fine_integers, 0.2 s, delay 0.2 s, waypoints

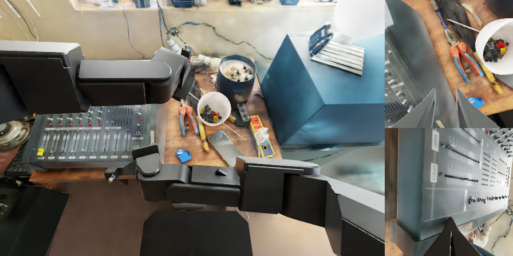R 429 173 114, 72 36 -59, 61 9 79, 0. L 583 80 202, 38 5 -93, -35 -92 -20, 28. Base. Camera 220 24 611, 50 0 -87, 0 -100 0
42862,17284,11436,15122,19884,11319,0,58285,7989,20235,-29031,5843,-5502,2764,0,0,0

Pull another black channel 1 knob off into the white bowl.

42401,16920,10444,15048,19983,11191,0,58834,13827,20483,-29403,5036,-5238,2860,-10,35,7
